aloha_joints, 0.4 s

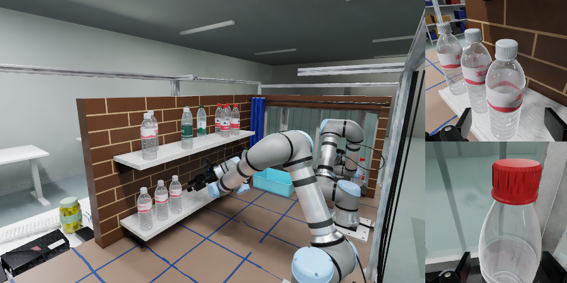R joints 5 -54 116 -215 -101 7, 144 -1078 161, -13 -90 -42, -99 14 -1, 87. L joints -108 -119 -102 -3 141 -38, 686 236 259, 67 62 -42, 68 -74 0, 88. Camera -125 1032 774, 61 -76 -22, -78 -62 0
[-1.879, -2.084, -1.774, -0.053, 2.467, -0.662, 1.00, 0.093, -0.940, 2.020, -3.752, -1.767, 0.122, 1.00]

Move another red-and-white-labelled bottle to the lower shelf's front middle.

[-1.879, -2.084, -1.774, -0.053, 2.467, -0.662, 1.00, 0.142, -1.201, 2.243, -3.714, -1.810, 0.143, 1.00]
